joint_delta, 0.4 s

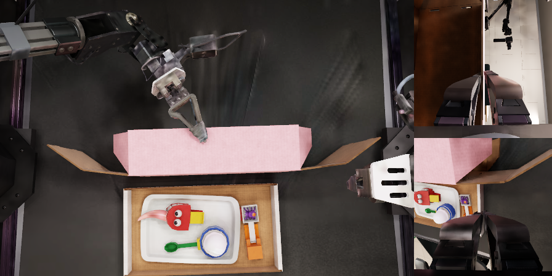R joints 10 -35 39 -5 66 100, -23 -222 215, 1 35 -94, 1 -94 -35, 0. L joints 36 27 17 -83 84 44, 58 14 169, -83 -54 -10, -12 -1 99, 2. Camera -10 5 717, 12 0 -99, 0 -100 0

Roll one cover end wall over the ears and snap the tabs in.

L486500510502482523498
